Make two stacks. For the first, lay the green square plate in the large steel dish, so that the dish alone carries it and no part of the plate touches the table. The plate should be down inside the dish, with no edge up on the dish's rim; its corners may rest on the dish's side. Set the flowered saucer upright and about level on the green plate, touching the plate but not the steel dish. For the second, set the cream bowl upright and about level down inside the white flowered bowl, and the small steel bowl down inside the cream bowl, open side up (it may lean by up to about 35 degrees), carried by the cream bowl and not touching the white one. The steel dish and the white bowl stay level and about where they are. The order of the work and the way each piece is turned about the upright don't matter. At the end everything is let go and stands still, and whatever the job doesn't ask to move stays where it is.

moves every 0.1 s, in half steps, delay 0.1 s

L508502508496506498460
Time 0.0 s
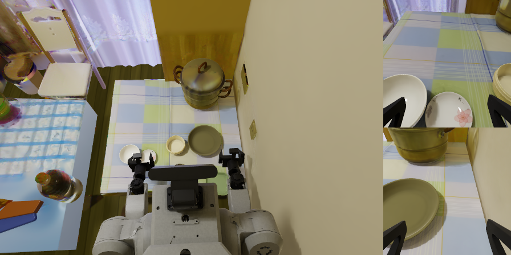C563 R548804373495538592600500505089e550790214 L427806368494538592600499507089e441791210

L519500519492512496460
L550506546482524493460
L573508570474532491478
L592518578470532495494
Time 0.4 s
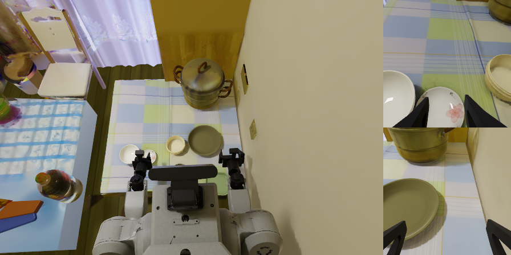C563 R548804373495538592600500505089e550790214 L433810371505549587600495497036e438793216

L594528577468526502500
L585534564474520507500e477524611
L573534556478516505500e485518595
L538522546490508504500
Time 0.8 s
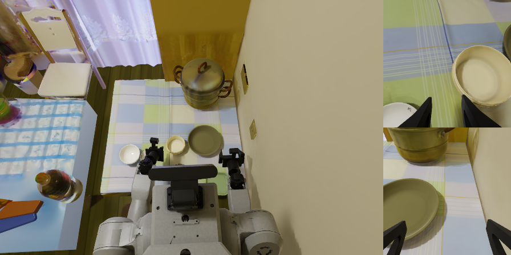C563 R548804373495538592600500505089e550790214 L451817383519566573598492481032e433799235

L510516539
L505516524
L507514518
L507504512
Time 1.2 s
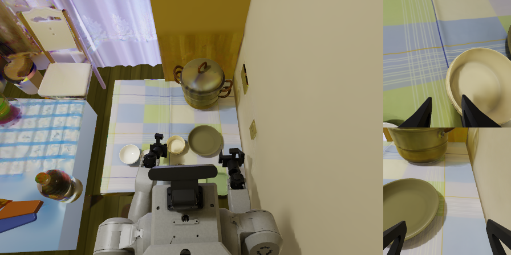C563 R548804373495538592600500505089e550790214 L453823389519569570598493480032e433800244

L506494510
L504492506
L504492504
L504492504
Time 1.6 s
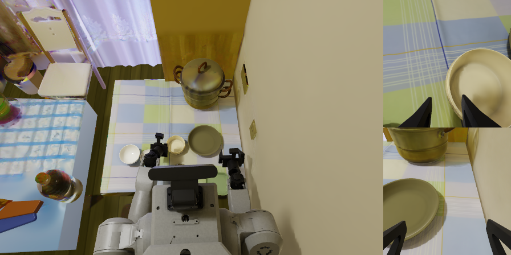C563 R548804373495538592600500505089e550790214 L454823390520569570598493480032e433800245

L504494502
L504496502
L502498500
hold
hold
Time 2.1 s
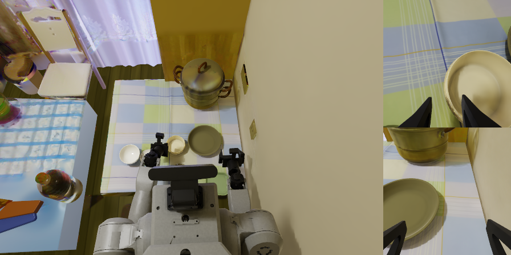C563 R548804373495538592600500505089e550790214 L454823390520568570598493480032e433800245

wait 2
L505512514498502502500
L511522529
L510528537
L506528534
L507524526
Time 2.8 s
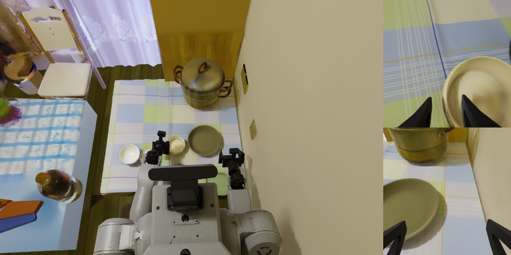C563 R548804373495538592600500505089e550790214 L456826395520569570598494479032e433801250

L507518520
L505510512500500500480
L502504508500500500480
L502504504500500500478e486500503
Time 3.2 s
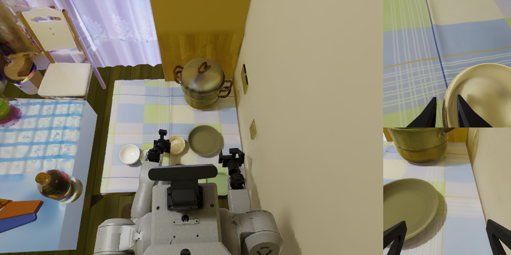C563 R548804373495538592600500505089e550790214 L457830398520569570598494479016e434801253

L502504502500500500489e484500503
hold
L492504500
L492502500
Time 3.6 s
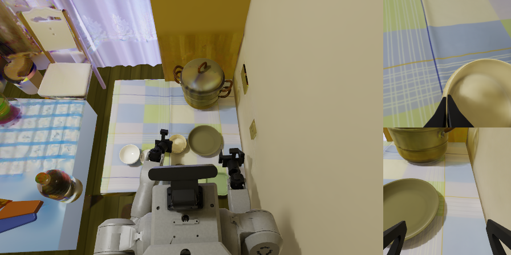C563 R548804373495538592600500505089e550790214 L459829399521568570597493478002e433801253

L492502500
L492502500
L494502500
hold
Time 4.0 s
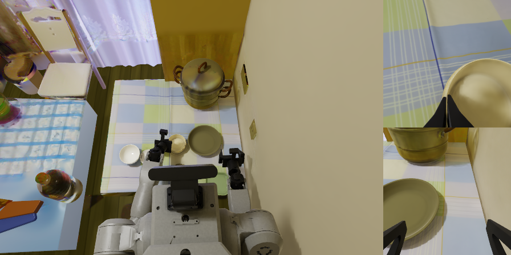C563 R548804373495538592600500505089e550790214 L458829399520568570597493479002e433801253

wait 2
L498478500
L496456500
L484436491504508496499
L475424485510514492499
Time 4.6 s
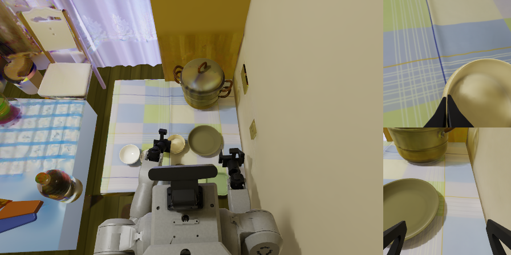C563 R548804373495538592600500505089e550790214 L457826398520569569597493478002e431801253

L434426457514524491499
L403434433517530489499e333458432
L380452414510532492499e314438419
L356458405506530496499e308420413
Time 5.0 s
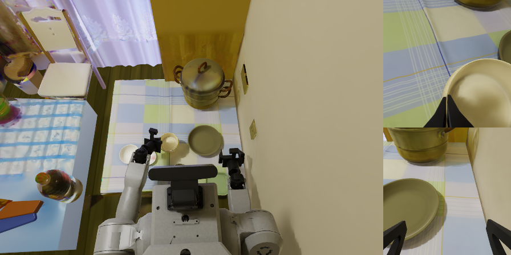C563 R548804373495538592600500505089e550790214 L446813393532562572594490467002e415798248

L335468400500526504499e312408411
L319478397494520510499e320396411
L330492404487516511499e342398420
L350498415485512513499e365402432
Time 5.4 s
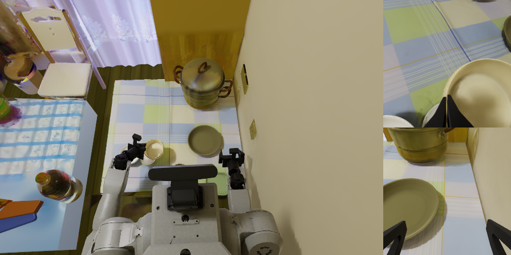C563 R548804373495538592600500505089e550790214 L422810381538563568590491458002e391786237

L387500435487508511499e396420449
L426502452492506508499e428438467
L475504475496504504499
L508506490
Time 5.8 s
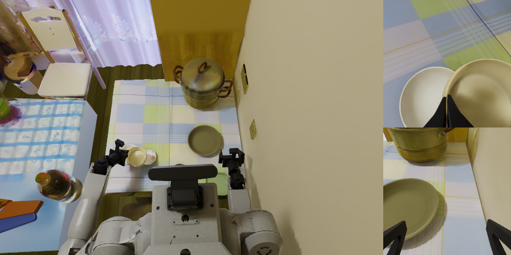C563 R548804373495538592600500505089e550790214 L404810373534569564590495457002e376776230

L516504495
L510498496
L508498498
L508496498
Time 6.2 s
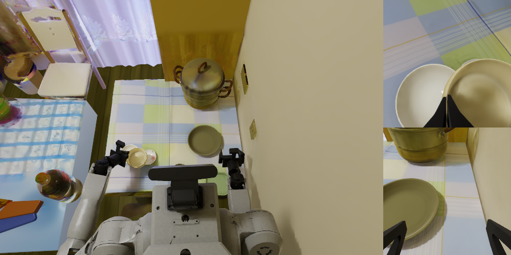C563 R548804373495538592600500505089e550790214 L405811372535569563590495456002e375775230

L508498498
L506498498
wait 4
L479500515
L456502532498500498499
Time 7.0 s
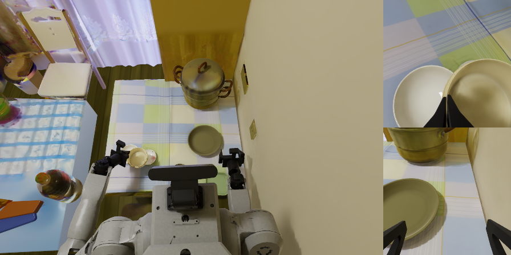C563 R548804373495538592600500505089e550790214 L406810372537569563589493455002e375775230

L430504551
L413500562
L434506549500500502499e460474546
L456516532e468478533
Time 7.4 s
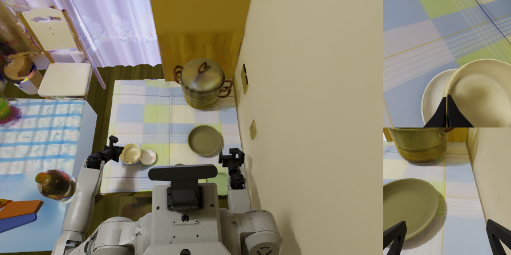C563 R548804373495538592600500505089e550790214 L394812380537569562589491456002e371774237

L483536513
L492550506
L498550500
L498542500
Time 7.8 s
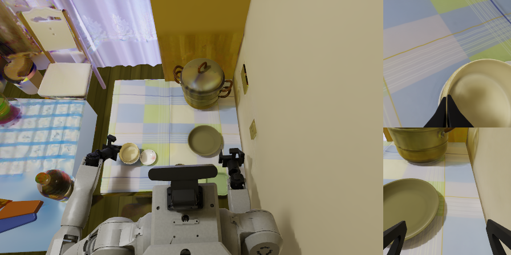C563 R548804373495538592600500505089e550790214 L391819383538569562589492455002e369772241

L496520502500498500519
L498504504500500500519
L500500504500500500514
L498498504
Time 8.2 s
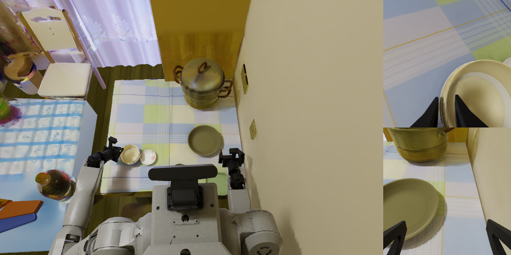C563 R548804373495538592600500505089e550790214 L391823382538569562589491456018e370773241

hold
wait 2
L491486488502502502500
L483472473
L484468463502510504500
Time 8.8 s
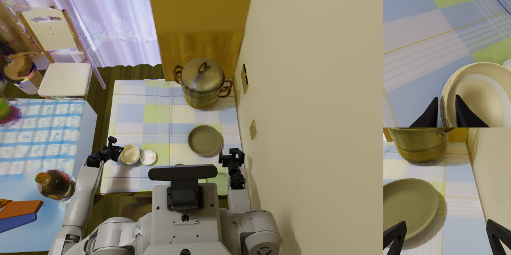C563 R548804373495538592600500505089e550790214 L390821382538568562589492455019e369772240

L488474461504516506500
L525478469507528512509
L559484473511536519509
L599486479515544525505
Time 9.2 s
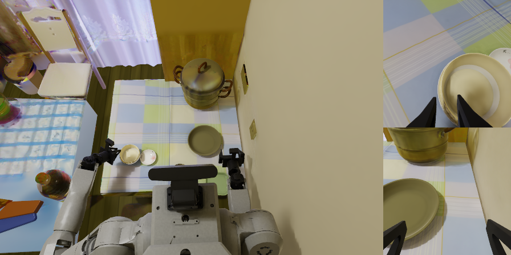C563 R548804373495538592600500505089e550790214 L391815377542568561582500443025e363766236

L617486486517548527500
L621490486519550527500
L616480494521550525500
L606480493521552523500
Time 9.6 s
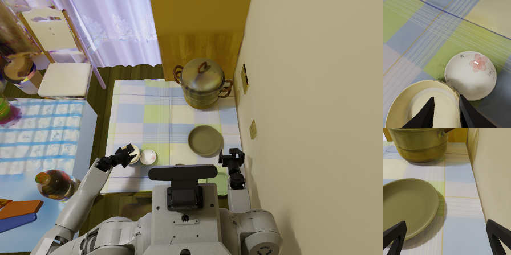C563 R548804373495538592600500505089e550790214 L416815372549570552557520420027e358761240

L605482491521552521500
L599486487521552521500
L597486483521552519500
L593486480519554515500
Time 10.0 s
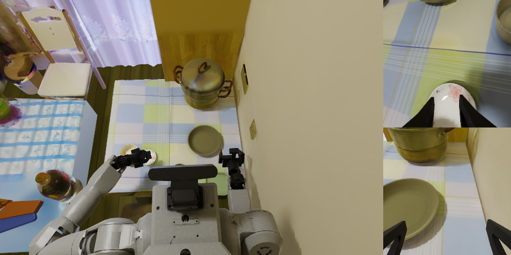C563 R548804373495538592600500505089e550790214 L438814368557571541519537409027e357760250

L591488478519554515500
L589492476519552515500
L593492472519552513500
L594494468518554511500
